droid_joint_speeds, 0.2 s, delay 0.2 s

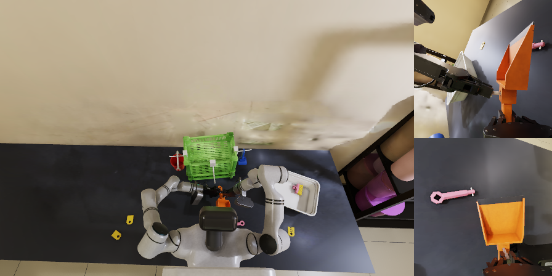R joints 106 71 141 -98 51 -23 -45, 301 -74 126, 3 44 -90, 6 90 44, 13. L joints -46 -101 146 43 27 51 4, 332 -46 77, 2 -89 -46, -39 42 -82, 15. Camera -126 14 1422, 54 2 -84, 3 -100 -1

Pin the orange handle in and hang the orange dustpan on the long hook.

[-0.04, 0.02, 0.05, -0.01, 0.03, 0.07, -0.03, 1.00, 0.00, 0.00, 0.00, 0.00, 0.00, 0.00, 0.00, 1.00]
